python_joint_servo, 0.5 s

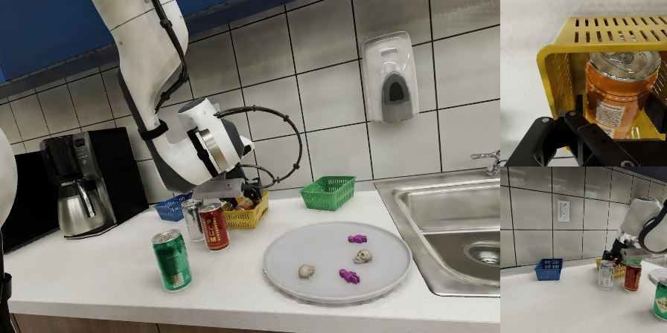R joints 4 24 -6 -129 -35 183 34, 646 22 41, 48 -2 -88, 6 100 1, 65. Camera -39 -269 287, 92 34 -17, 31 -93 -20
arm.servo_j([0.062, 0.427, -0.112, -2.245, -0.605, 3.198, 0.594])
arm.gripper.move(0.065)

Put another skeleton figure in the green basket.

arm.servo_j([-0.185, 0.186, 0.110, -2.332, -0.352, 2.930, 0.539])
arm.gripper.move(0.060)
